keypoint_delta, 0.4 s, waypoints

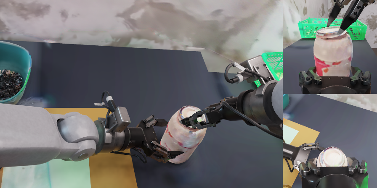R 258 608 459, -32 85 42, 82 2 57, 80. L 244 710 454, 89 34 29, 31 0 -95, 85. Camera 780, 16 76 63, 98 -20 0

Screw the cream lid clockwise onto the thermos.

R511500510526501506450500472 L500500500487500540513500461
